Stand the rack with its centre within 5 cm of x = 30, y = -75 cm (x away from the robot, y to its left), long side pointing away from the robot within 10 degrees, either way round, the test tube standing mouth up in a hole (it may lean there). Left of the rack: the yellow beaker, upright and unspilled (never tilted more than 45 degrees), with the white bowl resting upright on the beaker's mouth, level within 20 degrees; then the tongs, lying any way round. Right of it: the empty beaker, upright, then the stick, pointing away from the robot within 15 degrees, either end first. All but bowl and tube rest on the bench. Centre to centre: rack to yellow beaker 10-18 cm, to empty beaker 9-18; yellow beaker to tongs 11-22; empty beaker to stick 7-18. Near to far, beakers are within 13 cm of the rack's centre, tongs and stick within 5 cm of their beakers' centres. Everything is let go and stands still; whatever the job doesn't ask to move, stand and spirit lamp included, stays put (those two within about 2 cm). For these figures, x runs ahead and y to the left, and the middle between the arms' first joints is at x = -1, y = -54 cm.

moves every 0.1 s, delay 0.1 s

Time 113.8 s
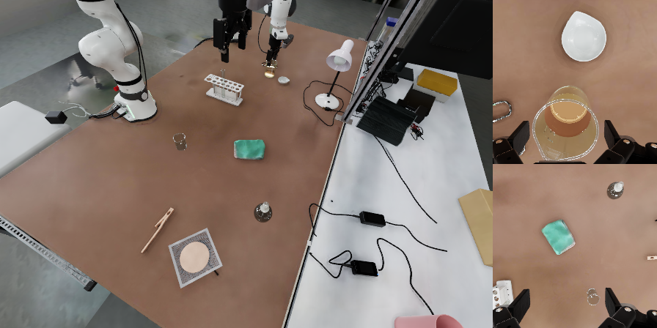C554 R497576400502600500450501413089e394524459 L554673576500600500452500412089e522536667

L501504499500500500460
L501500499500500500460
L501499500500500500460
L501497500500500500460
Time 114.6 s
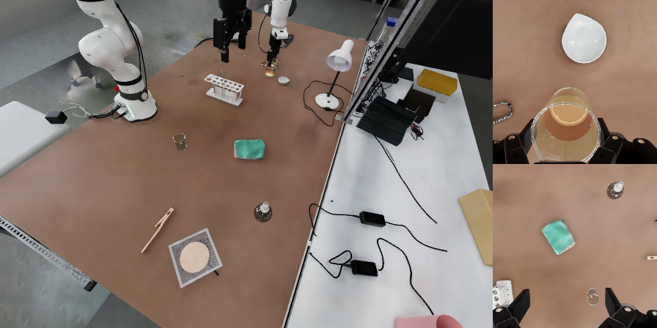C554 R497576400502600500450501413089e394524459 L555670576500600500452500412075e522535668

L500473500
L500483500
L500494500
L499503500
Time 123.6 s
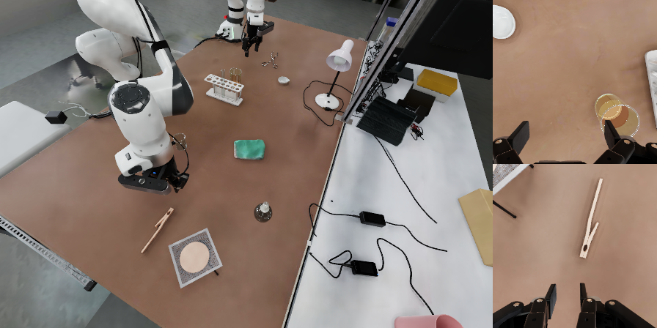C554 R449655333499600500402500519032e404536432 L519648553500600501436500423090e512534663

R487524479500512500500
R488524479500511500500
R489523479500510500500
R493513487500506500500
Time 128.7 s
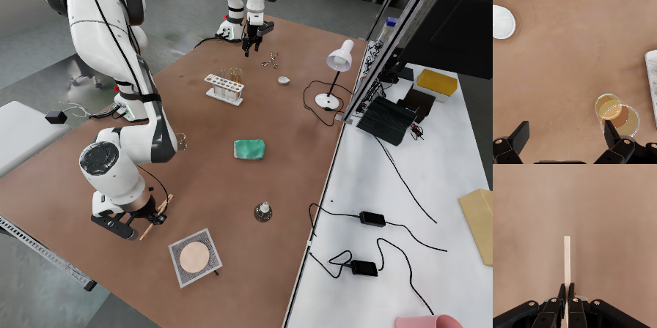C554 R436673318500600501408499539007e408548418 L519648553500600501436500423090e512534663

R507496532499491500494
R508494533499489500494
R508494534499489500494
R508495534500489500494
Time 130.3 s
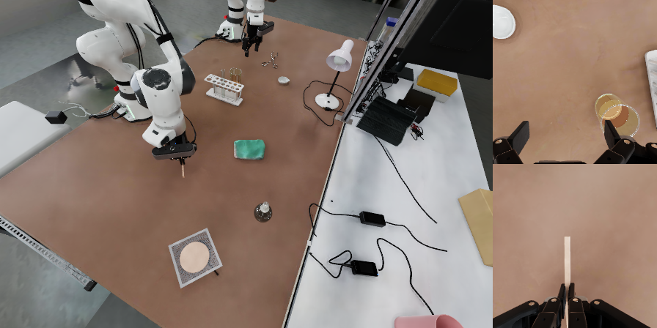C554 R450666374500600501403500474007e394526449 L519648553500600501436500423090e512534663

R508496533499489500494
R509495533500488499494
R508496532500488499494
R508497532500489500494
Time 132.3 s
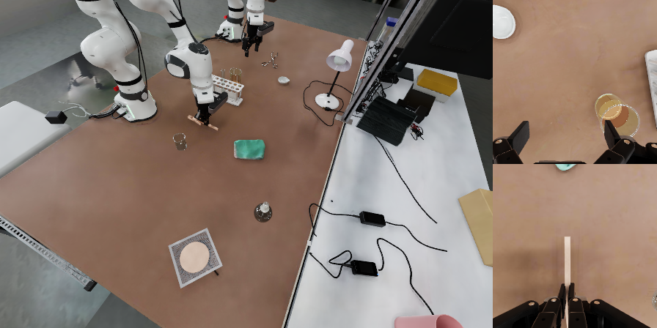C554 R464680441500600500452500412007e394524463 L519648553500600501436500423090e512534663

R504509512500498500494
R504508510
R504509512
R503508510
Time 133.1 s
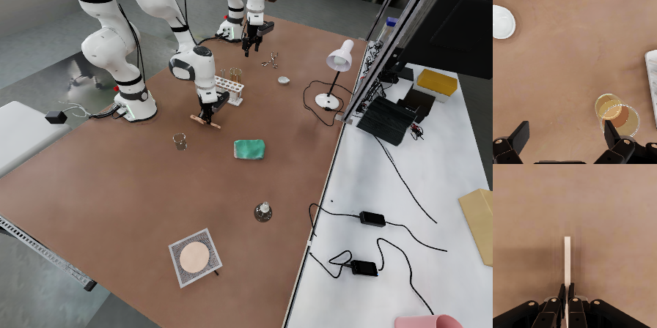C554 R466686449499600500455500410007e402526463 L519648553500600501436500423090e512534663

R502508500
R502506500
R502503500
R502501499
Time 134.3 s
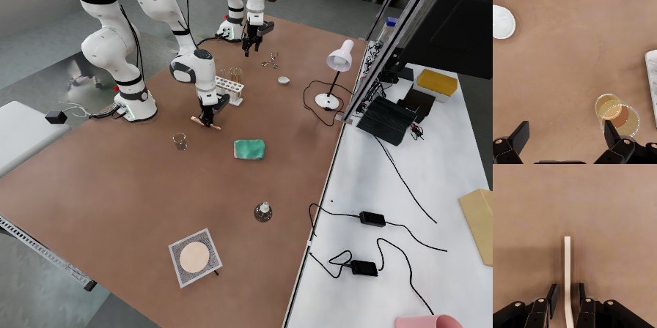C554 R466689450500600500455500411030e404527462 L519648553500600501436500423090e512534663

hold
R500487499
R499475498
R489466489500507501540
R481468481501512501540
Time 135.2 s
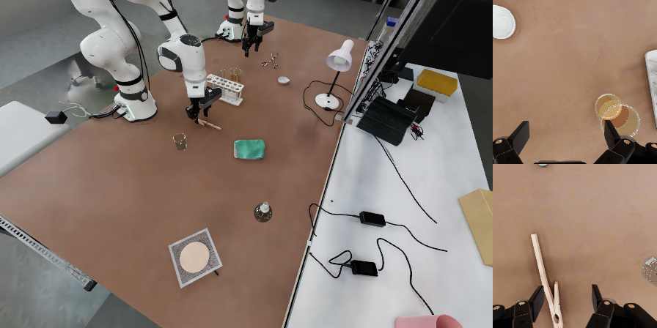C554 R457672439500600500438500422066e382522468 L519648553500600501436500423090e512534663

R478491474500512500510
R478494475500512501500
R478495475500511501500
R479495475500511500500
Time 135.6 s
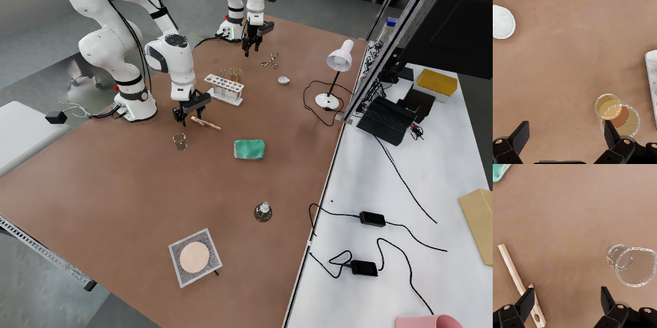C554 R447669427500600500423500436081e373521470 L519648553500600501436500423090e512534663

R487496485500506500500
R489498488500505500500
R489498488500506500500
R487498484500506500500
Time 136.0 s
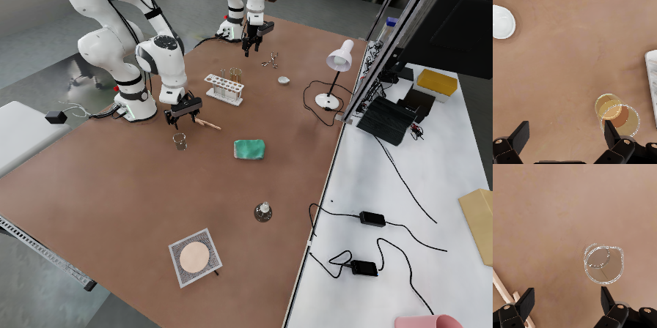C554 R443668422500600500418500443081e371522471 L519648553500600501436500423090e512534663

R490498489500504501500
R493499493500503501500
R494499493
R494499493
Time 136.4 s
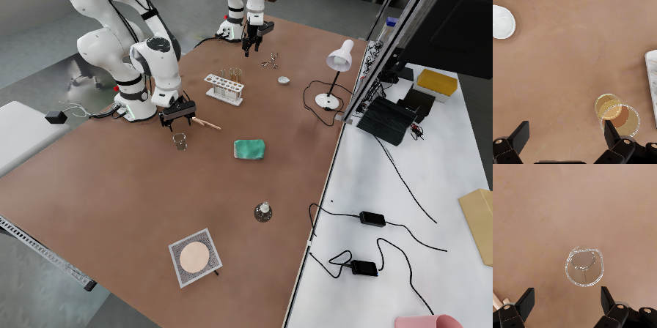C554 R439667418500600500414500448081e370522471 L519648553500600501436500423090e512534663

R495498493500501500500
R495498494
R495499494
R495499495500501500500
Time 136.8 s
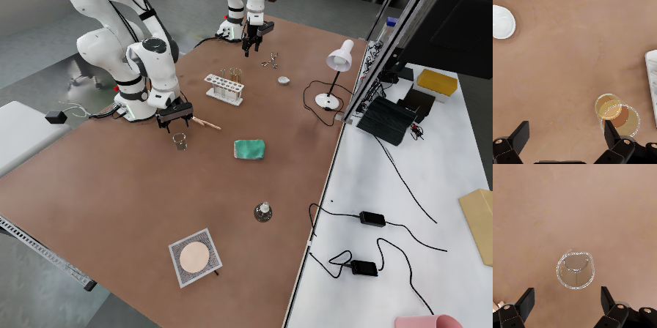C554 R437667415500600500414500450081e369522471 L519648553500600501436500423090e512534663

R497499496
R499499498
hold
hold
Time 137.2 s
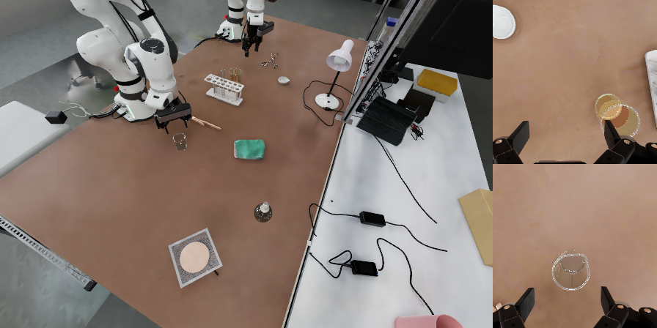C554 R436667414500600500413500451081e370522470 L519648553500600501436500423090e512534663

R503507493500497500500
R506514486500495500500
R505524487500497500500
R503527495
R502521501
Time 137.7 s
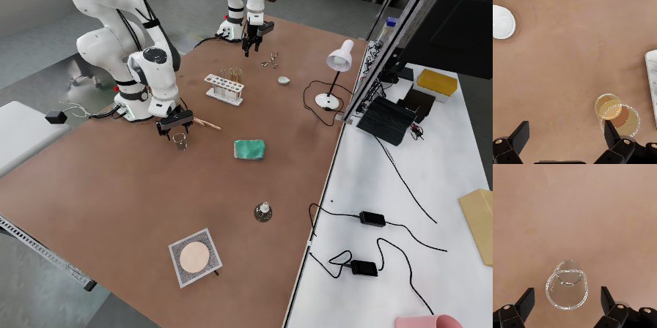C554 R437673410500600500416500447081e377522464 L519648553500600501436500423090e512534663

R501514500
R501507499500499500460
R501503500500499500460
R502501500500500500460
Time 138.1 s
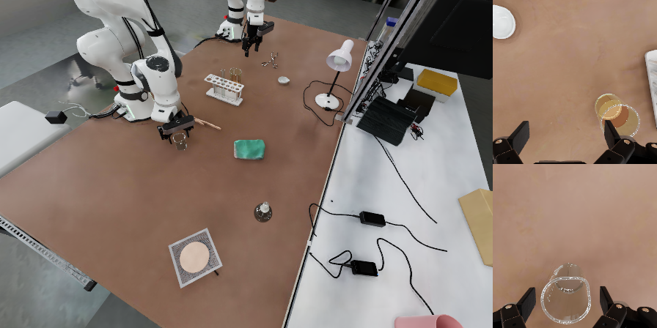C554 R437678410500600500416500446068e383522460 L519648553500600501436500423090e512534663

R501500500500501500460
R500497500500501500460
R500495500500500500460
R500487500500500500460
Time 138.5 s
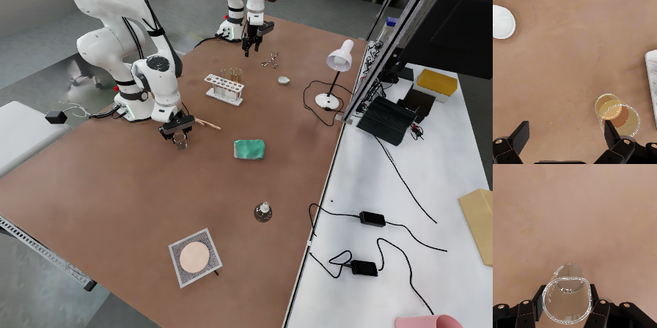C554 R437678410500600500416500446055e382522461 L519648553500600501436500423090e512534663

R500482500500500500460
R499476500
R499474500
R499484500
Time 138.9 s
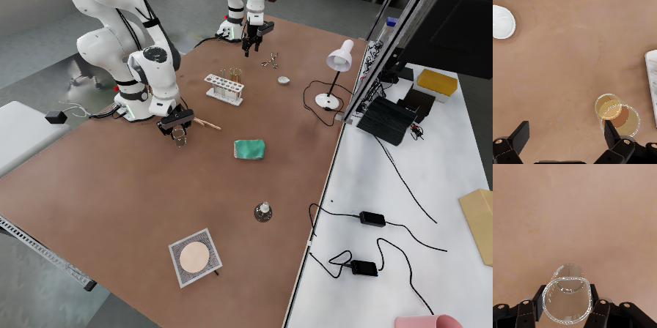C554 R438670410500600500416500446055e376521465 L519648553500600501436500423090e512534663

R499495499
R500503499
R501502499
hold
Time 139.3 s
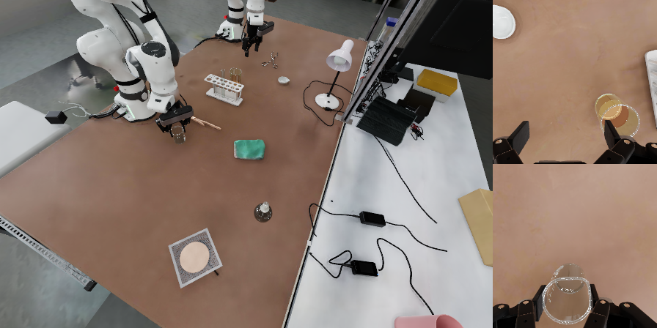C554 R437667411500600500416500446055e372521468 L519648553500600501436500423090e512534663

hold
R502490504
R504479508
R508477520
R511484528
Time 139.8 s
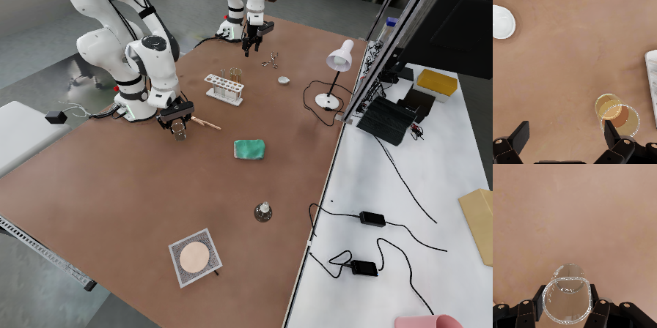C554 R439662413500600500416500446055e368522472 L519648553500600501436500423090e512534663

R514495533
R514496532
R514497532
R514498533
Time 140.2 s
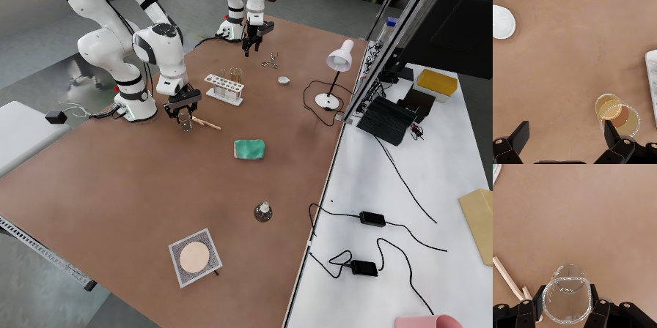C554 R444659425500600500416500446055e363523476 L519648553500600501436500423090e512534663

R514501532
R514501532
R514502532
R514504532
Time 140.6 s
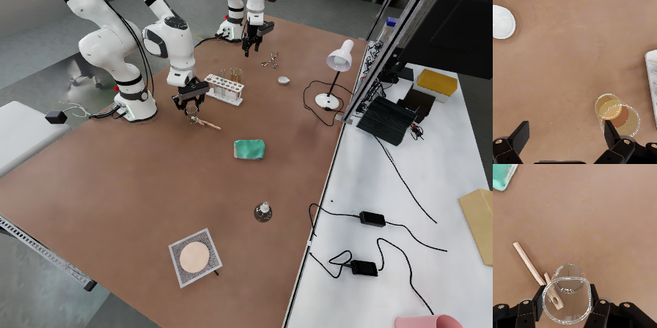C554 R450659438500600500416500446055e363523477 L519648553500600501436500423090e512534663

R514505532
R515506532
R515506531
R515507531
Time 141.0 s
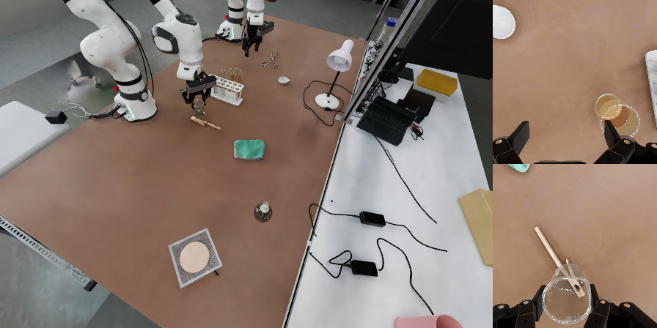C554 R456661451500600500416500446055e365522477 L519648553500600501436500423090e512534663

R515509531
R515509531
R514511530
R514512529
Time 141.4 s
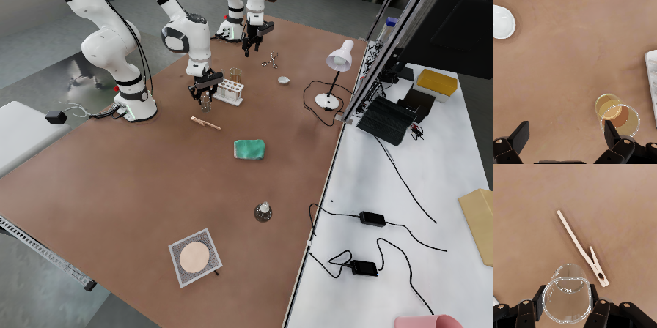C554 R462665464500600500416500446055e373522476 L519648553500600501436500423090e512534663

R513514529
R512514525
R508510516
R506510510
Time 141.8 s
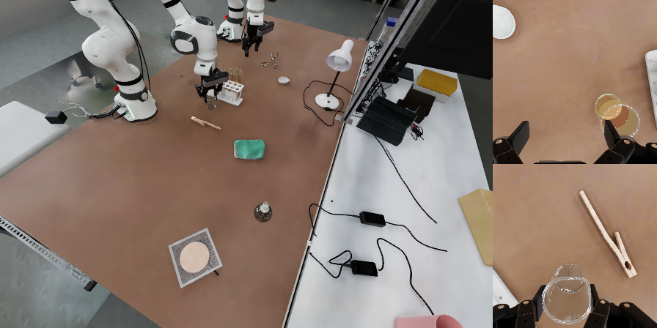C554 R467670474500600500416500446055e382522475 L519648553500600501436500423090e512534663

R504511508
R504512508
R504510506
R503506504
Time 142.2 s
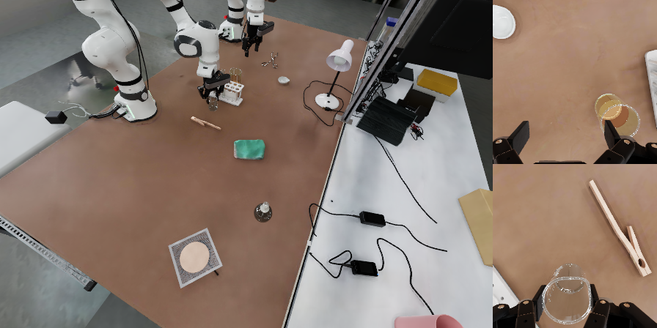C554 R469674478500600500416500446055e389523474 L519648553500600501436500423090e512534663

R501506502
R501507501
R501508500
R501508500
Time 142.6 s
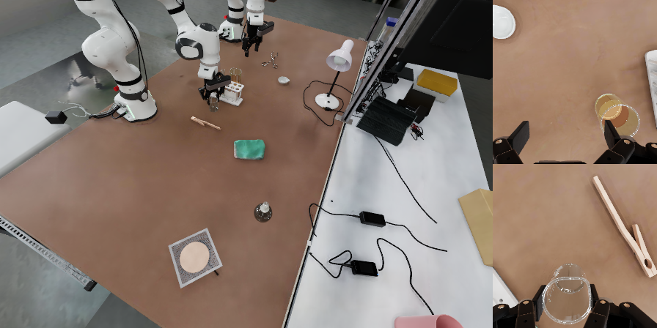C554 R469677479500600500416500446055e392523473 L519648553500600501436500423090e512534663

R501505500
R500502500
hold
hold
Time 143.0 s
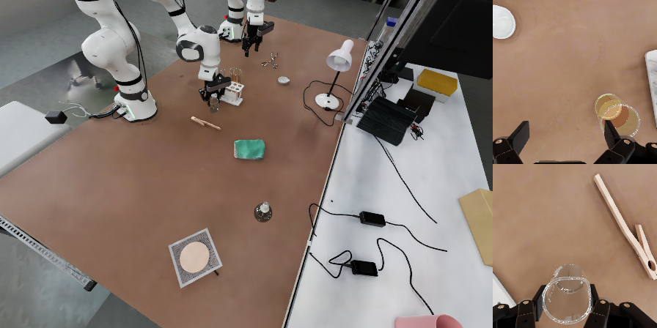C554 R469678479500600500416500446055e394523472 L519648553500600501436500423090e512534663

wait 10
R499501500500500500523
R499500500500500500523
R499500500500500500523
R501499500500500500516
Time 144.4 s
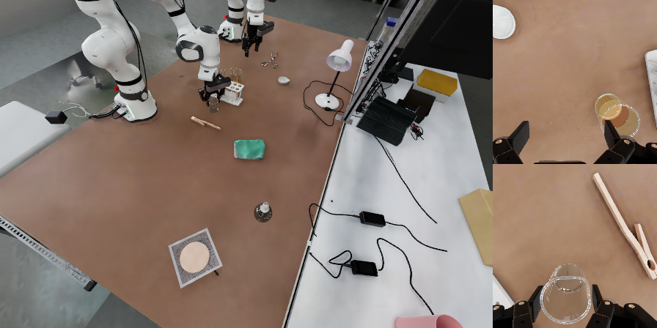C554 R469679479500600500416500446066e394523472 L519648553500600501436500423090e512534663

R502499500500500500506
hold
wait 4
R500489500 L510506501
R500478500 L521511503
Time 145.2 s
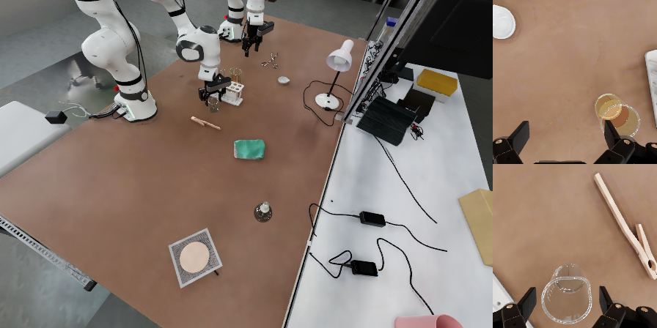C554 R469678479500600500416500446077e393523473 L520649553500600501436501423090e512535663

R498467494500500500512 L527516503
R496466490500500500512 L525516502
R496476489501500500510 L516510501
R495480486 L516509502
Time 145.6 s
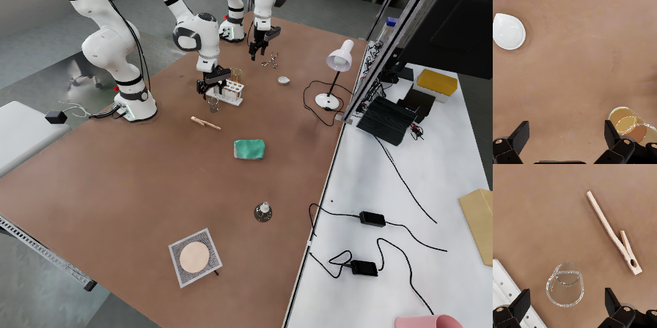C554 R469665475500600500416500446089e379522476 L531655555500600501436501423090e516537662

R494480480 L519510502
R495478478 L519512502
R494478478 L522514502
R494480477 L525514502
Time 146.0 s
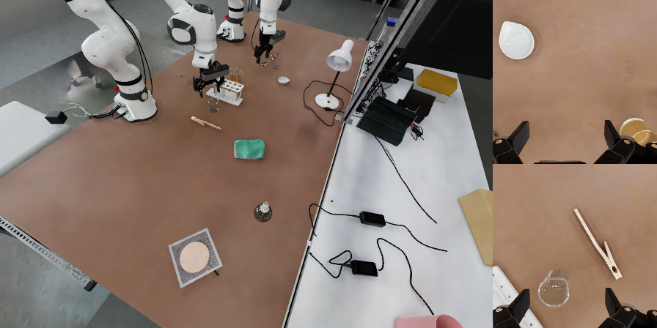C554 R467657467500600500416500446089e371522477 L538659556500600501436501423090e519538661

R496486483 L518510501
R497488488 L518511501
R498489489 L521513502
R498490489 L531517504
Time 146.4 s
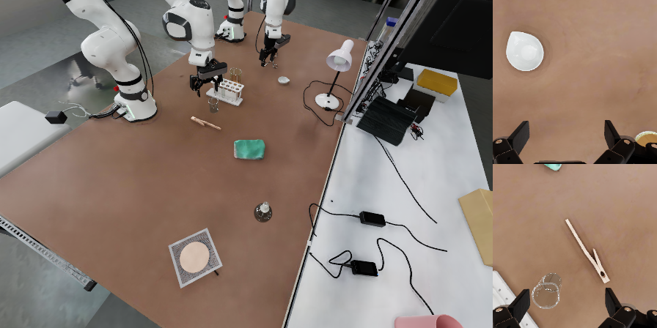C554 R466652460500600500416500446089e365523478 L546664557500600501436501423090e522541660

R498496497 L531519503
R499502503 L528517502
L526515502
L517510501
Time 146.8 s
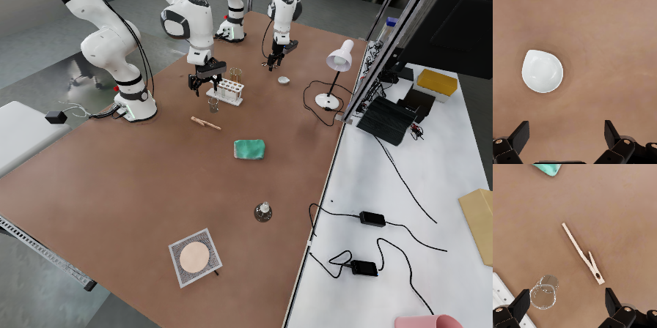C554 R465650458500600500416500446089e364523478 L560672559500600501436501423090e528545658

L514508501
L513507500
L517509502
L513508501
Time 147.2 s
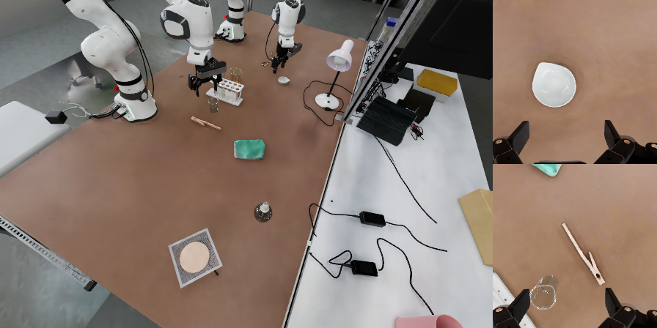C554 R465650458500600500416500446089e364523478 L565675560500600501436501423090e530548657

L509505500
L507503499
L507505500
L507505501
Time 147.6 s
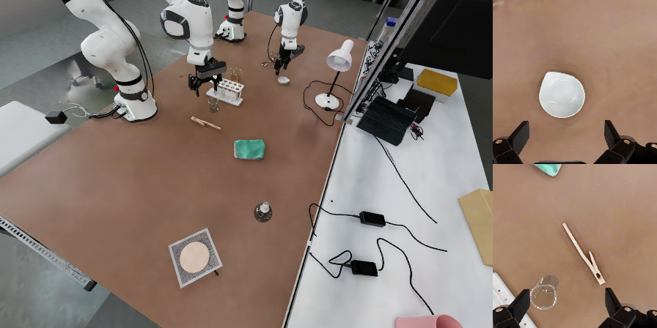C554 R465650458500600500416500446089e364523478 L570677560500600501436500423090e533550656

L506504500
L507503500
L506503500
L503502500
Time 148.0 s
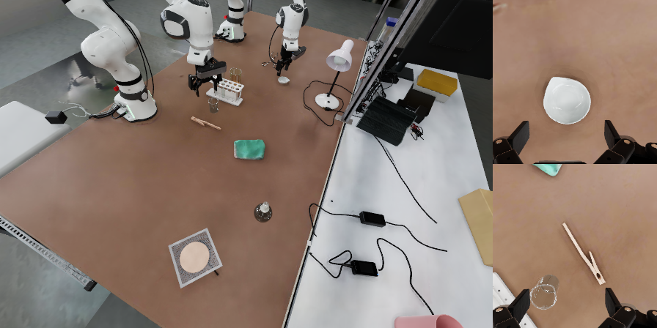C554 R465650458500600500416500446089e364523478 L572679561500600501436501423090e534551656

hold
hold
hold
hold
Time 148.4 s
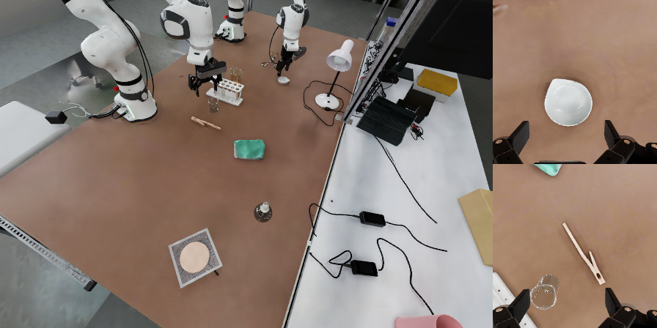C554 R465650458500600500416500446089e364523478 L572679561500600501436500423090e534552655

hold
L506506496
L511511491
L510518491
L505519495
L501513499
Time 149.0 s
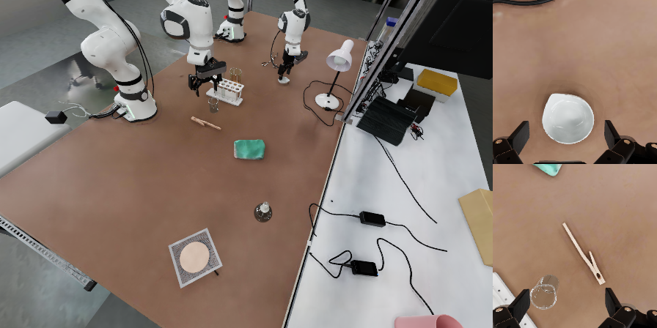C554 R465650458500600500416500446089e364523478 L575685558499600501436500423090e536557653

L502509499
L501504500500500499460
L500502499500500499460
L500500499500500500460
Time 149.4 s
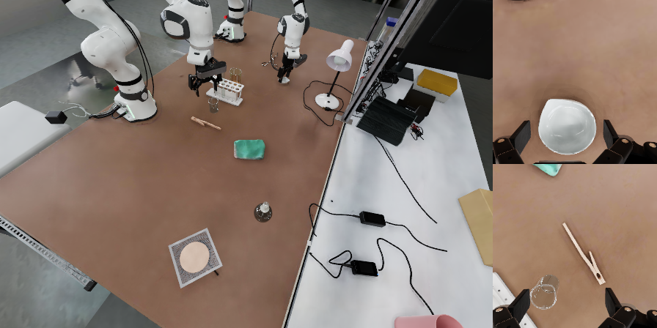C554 R465650458500600500416500446089e364523478 L576688558500600500436500423082e537559652

L500499500500500500460
L501497501500500500460
L499495501500500500460
L499487501500500500460
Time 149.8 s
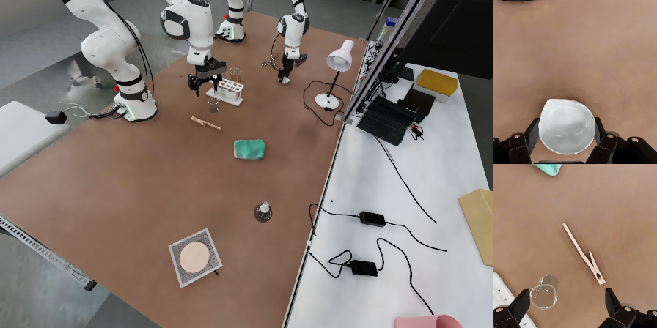C554 R465650458500600500416500446089e364523478 L576687558500600500436500423068e537558652

L499481501
L499475501
L499473501
L499483501
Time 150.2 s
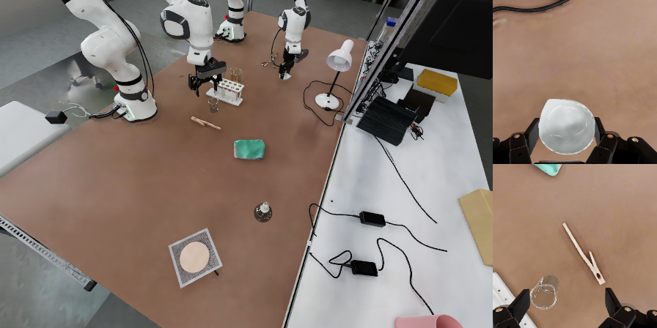C554 R465650458500600500416500446089e364523478 L576679557501600500436501423068e535555654

L498495501
L498503501
hold
hold
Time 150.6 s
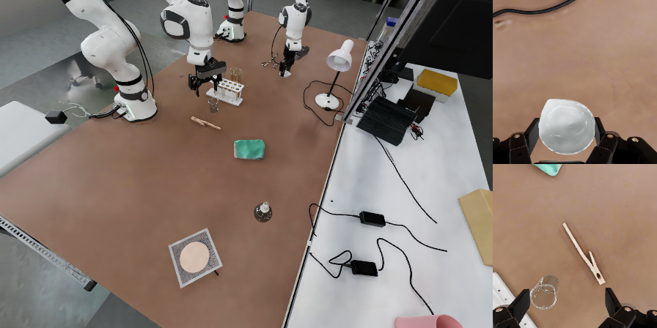C554 R465650458500600500416500446089e364523478 L576677558500600501436501423068e535553655

hold
hold
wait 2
L495489499
L490478499
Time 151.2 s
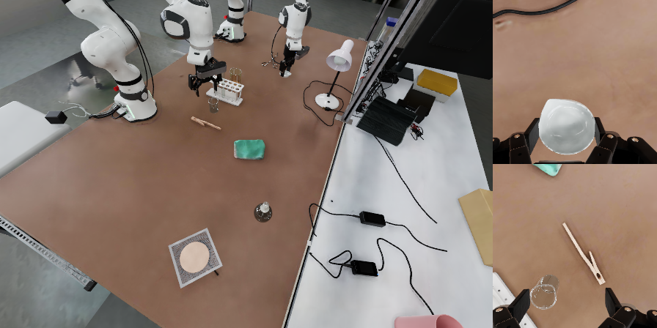C554 R465650458500600500416500446089e364523478 L575676558500600500436500423068e534552656

L480474498
L473480498
L468489496
L468491496
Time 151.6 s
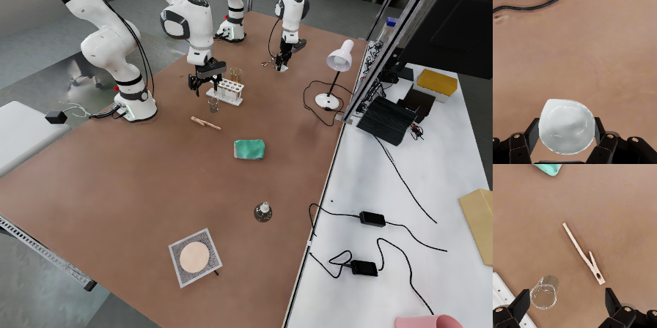C554 R465650458500600500416500446089e364523478 L564667556500600500436500424068e529546658

L469490496
L468491496
L468493495
L468493496
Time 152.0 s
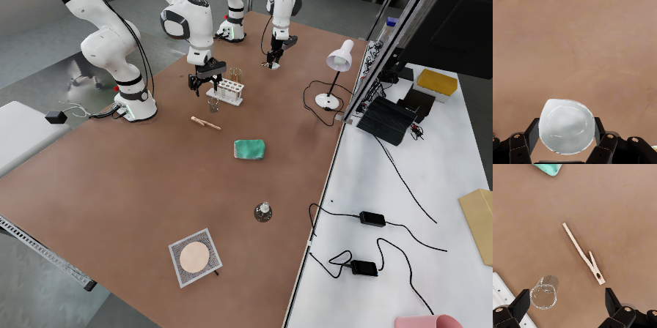C554 R465650458500600500416500446089e364523478 L551663554500600500436500424068e524543658

L468494496
L468493496
L468494496
L468495496
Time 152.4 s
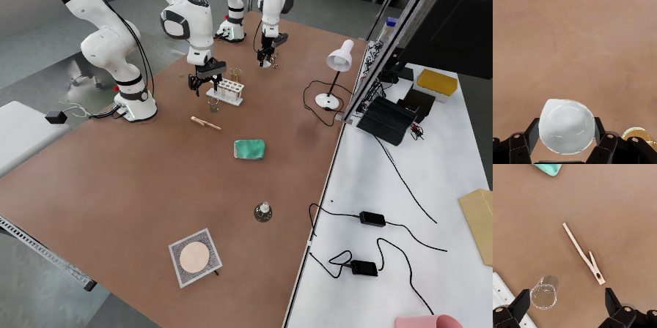C554 R465650458500600500416500446089e364523478 L537660553500600500436500424068e519540658

L467496496
L467496496
L467496496
L468496496
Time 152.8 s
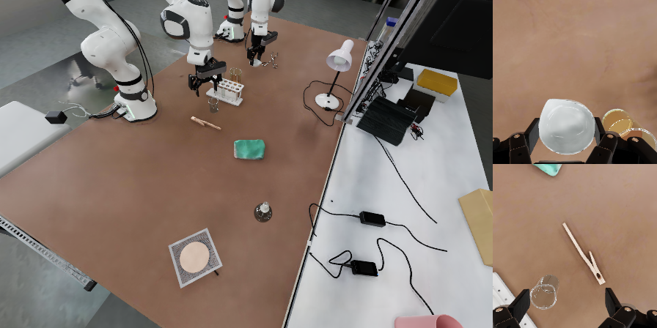C554 R465650458500600500416500446089e364523478 L524658551500600500436500424068e515539658

L468497496
L468498496
L468499496
L469499496
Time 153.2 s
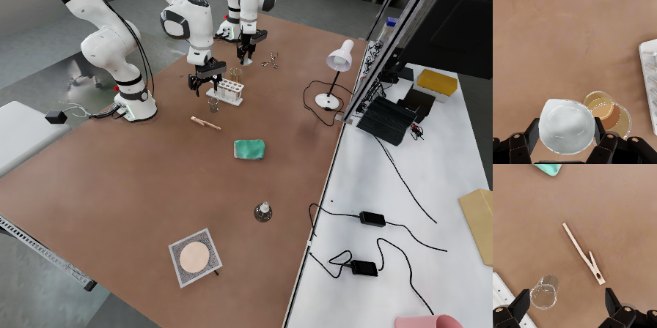C554 R465650458500600500416500446089e364523478 L510657550500600500436500424068e511538657

L482499497
L486500497
L487500497
L481500496
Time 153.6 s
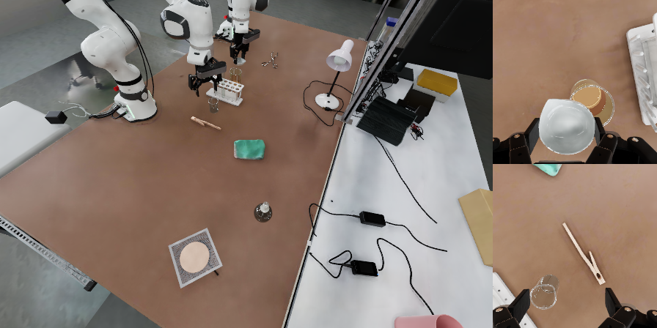C554 R465650458500600500416500446089e364523478 L500657549500600500436500423068e508538656

L486500496
L492500497
L493501498
L492501497
